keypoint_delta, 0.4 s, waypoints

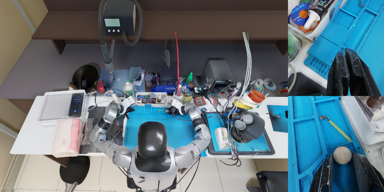R 148 970 551, -76 60 26, 32 0 95, 24. L -80 904 525, 62 70 35, 50 0 -87, 0. Camera 982, -1 82 57, 100 2 0

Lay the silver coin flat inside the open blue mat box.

R497501501499500495502500504 L500500500500500500500500500
